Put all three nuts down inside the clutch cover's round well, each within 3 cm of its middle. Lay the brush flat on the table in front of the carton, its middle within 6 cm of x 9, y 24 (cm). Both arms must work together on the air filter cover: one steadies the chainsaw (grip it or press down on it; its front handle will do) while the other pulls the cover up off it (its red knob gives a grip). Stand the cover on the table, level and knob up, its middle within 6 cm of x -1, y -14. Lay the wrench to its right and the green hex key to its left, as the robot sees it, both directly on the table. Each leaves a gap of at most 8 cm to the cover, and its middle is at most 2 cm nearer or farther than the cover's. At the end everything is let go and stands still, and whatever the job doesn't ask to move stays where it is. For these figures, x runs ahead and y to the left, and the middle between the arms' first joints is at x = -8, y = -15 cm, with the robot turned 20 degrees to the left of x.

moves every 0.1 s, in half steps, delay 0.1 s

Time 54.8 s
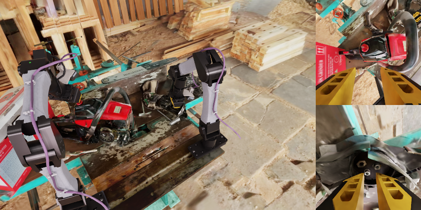C541 R523701477489599500526503404020 L410636415511586550598499480047

R491388495509496505500
R484400479512484507508
R477414465514472511508
R467416455519462515512
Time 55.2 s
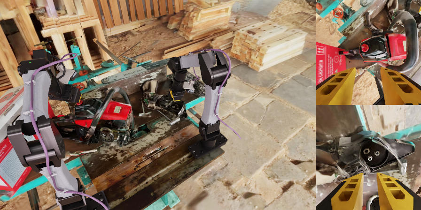C541 R521688477486599505529509405025 L410636415511586550598499480047

R461416453522458518508
R459424446520456519512
R457432442518454520508
R457436442516454521512
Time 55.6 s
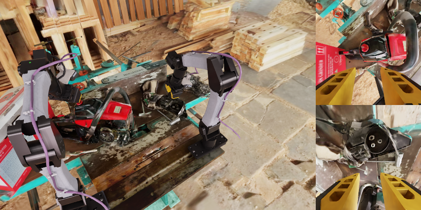C541 R515676472478596515546524414040 L410636415511586550598499480047

R454434442518454522508
R453432444519452524512
R452432442519452524508
R449434445519452524512 L503506525498500506500
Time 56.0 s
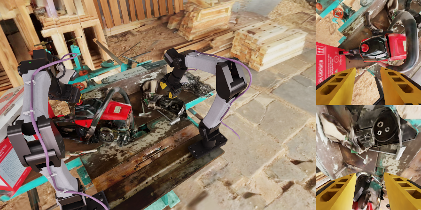C541 R509668466469593520558535427053 L410636415511586550598499480047

R446434446521452525508 L505512548494500511500
R439432445520454526510 L502528567488500511500
R431428449521456528506 L497544573484496513500
R445440466517468524500 L491538549487494510500
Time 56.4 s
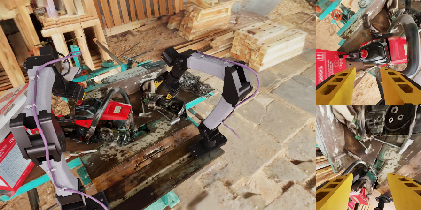C541 R503661458458589519570545444067 L412636420511587548597501477047

R438434472514476527500 L487532531488494508500
R425422475513482531500 L488524521492494506500
R409410469514482537500 L489526520491496505500
R399406472512486539500 L493526515490496502500
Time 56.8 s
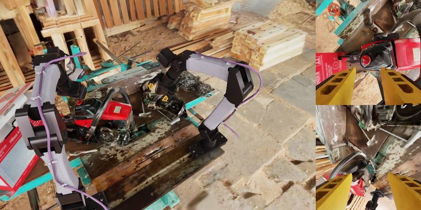C541 R495658450452587515575549456069 L411642427508590542598502478047

R399414475510490539500 L495520509493498502500
R398420476508492538500 L497512503495498503500
R397424478508494535500 L497506503
R396422479508494535500 L497506503
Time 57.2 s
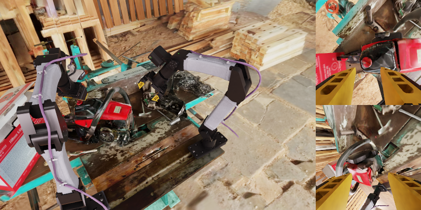C541 R483651443442581512573558463069 L410645428508591540598501479047

R393418482509496536500 L497506503
R395420484508496538500 L499508502
R398422486508496538500 L497510500
R404426488508496535500 L497508500
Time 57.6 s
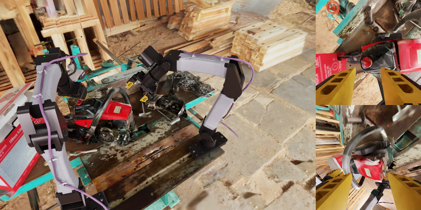C541 R469647437436576509570563467069 L410644428507591540598501479047

R414438497507498532500 L497508500
R424448505508500528500 L497508500
R434458508508502525500 L497508500
R443454510507502524500 L497508500
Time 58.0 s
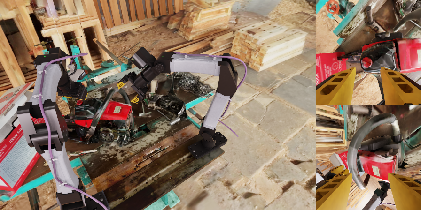C541 R460647435432573508568567469069 L410644428507591540598502479047

R448454509507502524500 L497508500
R454452512507502524500 L497508500
R456454510507500524500 L497508500
R456456510505500522500 L499506502
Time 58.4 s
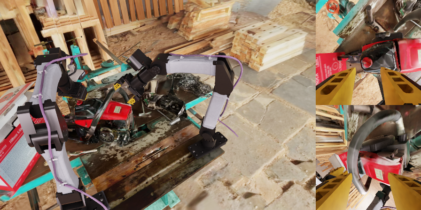C541 R457648435431572509567567469069 L410645428507592540598502479047

R457460509506500521500 L500504500
R457462509506500521500
R461456507506500521500
R465454508506500521500
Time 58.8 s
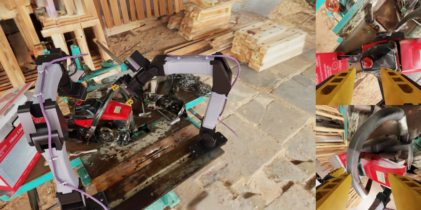C541 R454650436431572509567568469069 L410645428506592539598502479047

R469452506506500521500
R471452507505500519500
R472452506505500519500
R472454506505500519500
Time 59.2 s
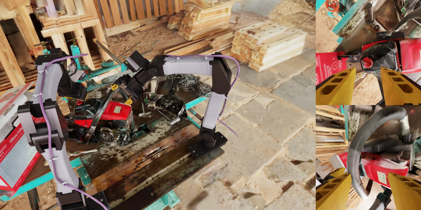C541 R454650436430571509566568469070 L410646428506592539598502479047

R472454506505500519500
R472454506505500519500
R472454506505500519500
R472454506505500519500
R475458505504500517500
R478460505506498515500
R479462504504498514500
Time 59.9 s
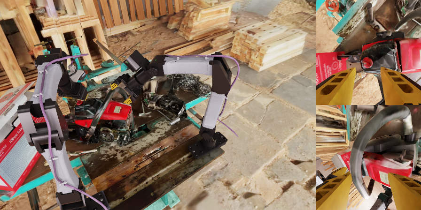C541 R453648436429570510564570469070 L410646428506592539598502479047

R479464504504498514500
R479464504504500514500
R482464503504500514500
R482464503504498514500
R481464505504498514500
R481464505504498514500
R481464505504500514500
R481464505504500514500
R481464505504500514500
R481464505504498514500
R481464505504498514500
R482468503503498513500
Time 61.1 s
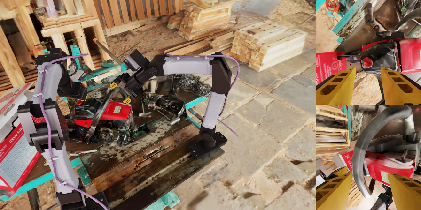C541 R452647436428569510563571469070 L410646428506592539598502479047

R486476501502500510500
R489478501502498510500
R489478501502498510500
R483480502501498508500 L500506500
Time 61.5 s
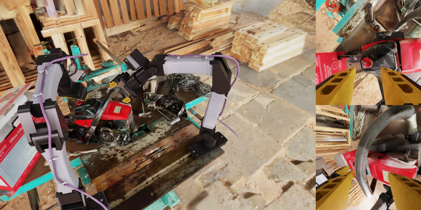C541 R452646436427568510563572470070 L410646428506592539598502479047

R479484504502500507500 L500512500497500500500
R476486504502500507500 L499514502
R473488504502498507500 L499520502496500499500
R473484504502498510500 L499524504494500498500
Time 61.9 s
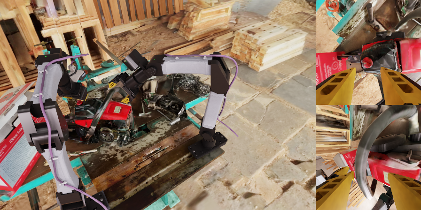C541 R450647436428568510563571470070 L410646428506592538598502479047

R472482506502500510500 L499526504494500498500
R473482504502500510500 L498530506491500498500
R471482504502500510500 L498534509491500498500
R473482504502500510500 L498536509490500497500
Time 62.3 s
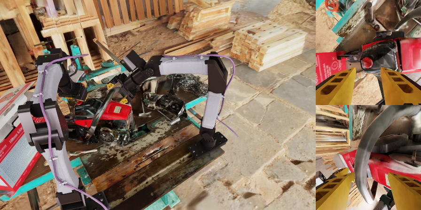C541 R448649437428568510563571470070 L410646428506592538598502479047

R472482506502500510500 L499534507491500498500
R472484506502500510500 L498530506491500498500
R472482506502500510500 L499528504491500498500
R471484504502500510500 L498530506491500498500
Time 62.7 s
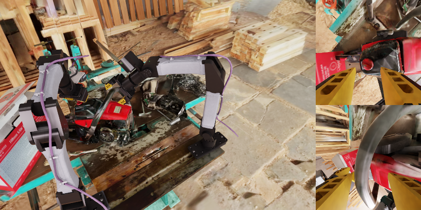C541 R446650437428568510563571469070 L410648429507593536598501479047

R471482504502500510500 L498530506491500498500
R472482506502500510500 L499528504491500498500
R478482505504500508500 L499528504491500498500
R482480503504500508500 L499530504491500498500
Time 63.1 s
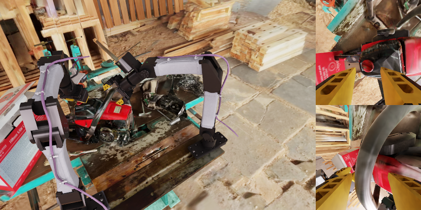C541 R443651437427568510563572469070 L410650429507594534598500479047

R485478503504500508500 L499532504491500498500
R485478503502500510500 L499534504491500498500
R486478504502500510500 L499534504491500498500
R486480504501500508500 L499538504490500497500
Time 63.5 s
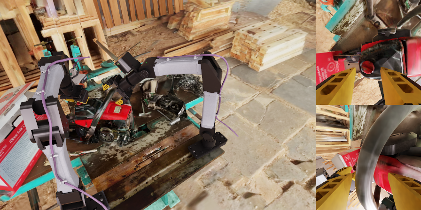C541 R443650437427568510563572470070 L410651430507594533598500479047

R489480504502500507500 L498540506490500497500
R489482504502498507500 L498540506490500497500
R500500500500500500500 L500500500500500500500
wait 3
L500502500500500500484
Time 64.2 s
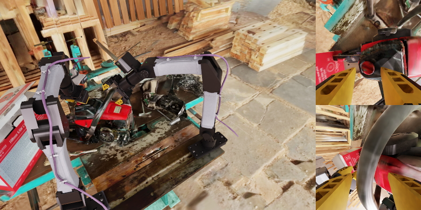C541 R443650437427568510562572470070 L410652430507594533598500479047

L500502500500500500484
L500502500500500500492
hold
hold
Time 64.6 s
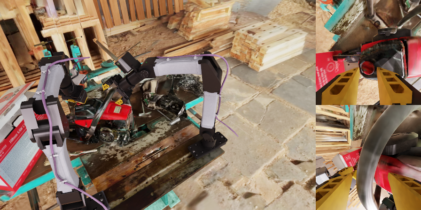C541 R443650437427568510562572470070 L410652430507594533598500479032

hold
L499504502
L499508502
L500510503
L500512503
L499512504
L499514504
L499514504
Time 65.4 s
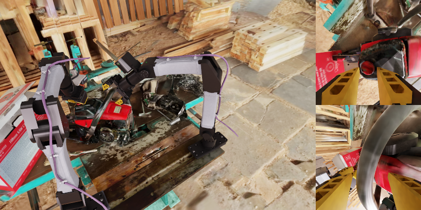C541 R443650437427568510562572470070 L410652430507594533598500479032

L499514504
L499514504
L499514504
L499514504
L499514504
L499514504
L499514504
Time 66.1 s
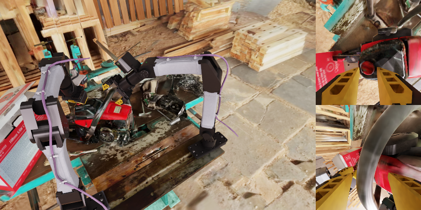C541 R443650437427568510562572470070 L410652430507594533598500479032

L499514504
R500500500500500500460 L499514504497500500469
R500500500500500500460 L499514504497500500469
R500500500500500500460 L500512503498500499475
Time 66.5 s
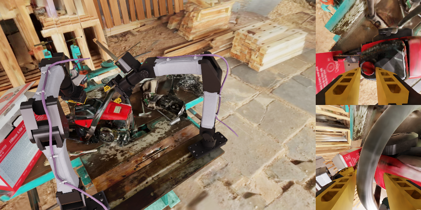C541 R442650438426567511562573470041 L410652430507594533598500479026

R505506497498500496469 L500512503498500499475
R505506497500498497471 L500512503498500499475
R507506498501498496471 L500514503
R507506498501498496471 L500512503
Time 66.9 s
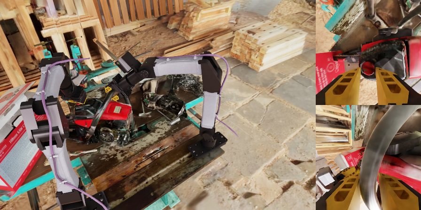C541 R442649438426566511560573468030 L410652430507594534598500479026

R507506498 L500498503
R507506498 L502484501
R507506498 L500470500
R507506498 L500458500
R507506498 L495438496506500499490
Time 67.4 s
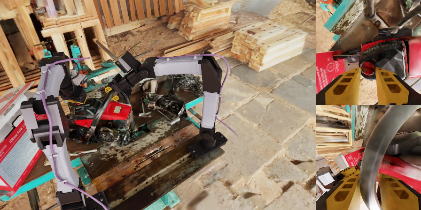C541 R442649438426566511560573468030 L410652430507595532598500479026

R507506498 L491420495514500501490
R505506497 L470420483517506501490
R506506499 L451432468514514501490
R506506499 L435448447513522500490
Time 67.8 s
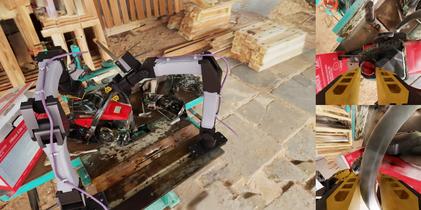C541 R442649438426566511560573468030 L409646431506594535598501479026

R504506498 L437454435514530499490
R504506498 L461456440515532497490
R504506498 L486468429514538496490
R506506499 L498482421512542495490
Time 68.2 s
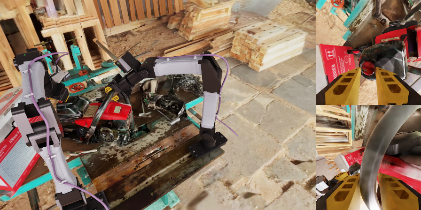C541 R442649438426566511560573468030 L394643422507593536596503474026

R504506498 L504486423509540495490
R504506498501496496520 L511486421512536495490
R504506498501496496520 L525490419514536496490
R504506498501498496518 L533492419515536494490
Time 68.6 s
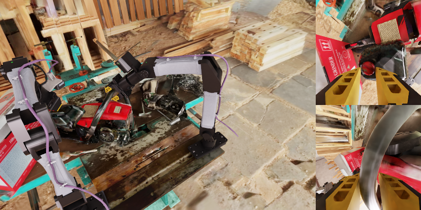C541 R443650438427567511562572469039 L392645410513593535592502461026

R514482499500500503510 L536490421517534496490
R525462497499500504510 L539492424517534496490
R535450495499502507505 L541498428515534494490
R558438501502498507500 L552502434512534495490
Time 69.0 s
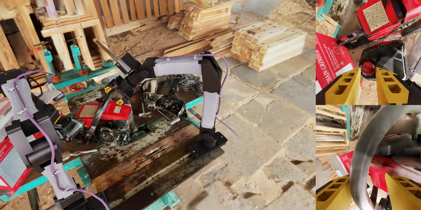C541 R445652437430570510566569470058 L395648397517592535586503450026

R581436505503494503500 L563504435512536495490
R589444508503492500500 L569504440511534493490
R590474517504486493492 L576504451509530492490
R587500517505478488492 L582504463508528494490
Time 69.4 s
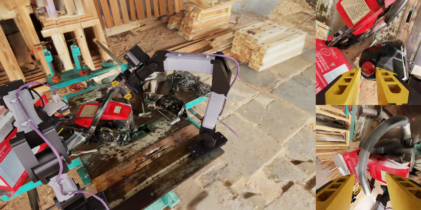C541 R454644438430571512566570474058 L400651388521592533579504439026

R589518518504474485500 L589510470505528494490
R565514506502478491500 L572500481505522494490
R563508505504476493494 L566500492505516494490
R566504508505472494494 L568502499504514495490
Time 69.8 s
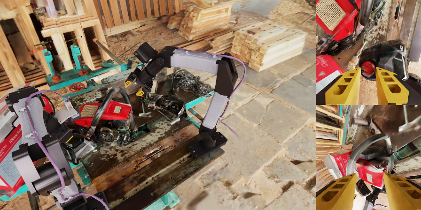C541 R468647444438578509576562482049 L412655382526592530570504429026

R580508516505470491500 L584512499501516496490
R562502509504478495500 L558502498503508497490
R560504503504476495494 L551502501504504498490
R566508502505472494494 L554504503503504500490
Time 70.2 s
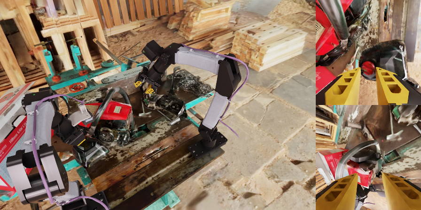C541 R478650449444583507582556493044 L424658381530592525562501421026

R579512511505472491500 L573512503503510500490
R561506508504478495500 L553504502
R560506503504476495495 L547504505503500500490
R564508504505474494495 L553504507503502500490
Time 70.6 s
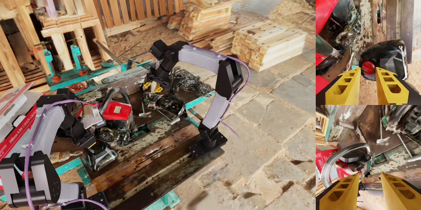C541 R489653452451587504587549504039 L434661381531593521555500417026

R578512512505474491500 L570510506503508500490
R559508507504480495500 L550504505
R557510503504476495494 L548506508504502498490
R563512505505474494494 L555508512503504500490
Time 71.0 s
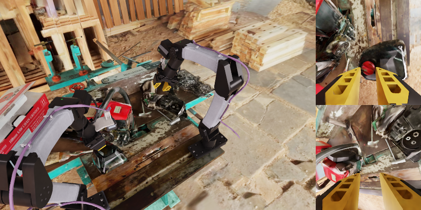C541 R500655456458591503590541514034 L444664380531594517550500413026

R577516514506474489500 L571514511501510498490
R558512508505480494500 L552510512
R550522505505478491494 L552516519501502498490
R551534508509476486494 L561520524501502498490
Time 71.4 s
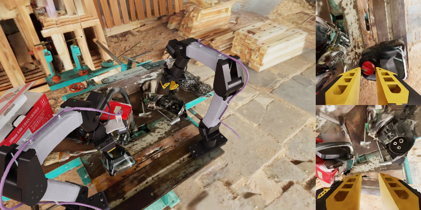C541 R509657460463593502590535526029 L453667380531594515544500410026

R555540514508478484500 L572524523501506498490
R543554514515480481500 L573532531501504498490
R522564511522482479500 L568536540
R508564509524486483500 L561534542504498495490
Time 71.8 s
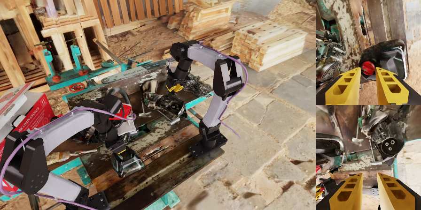C541 R517664460472596501589525538025 L463673381530595511539498408026

R485560516534488487500 L554536544505498494490
R470556524542490490500 L549536545507496495490
R464556525540492492500 L544534544507498495490
R460560530542496493500 L535534536507498495490
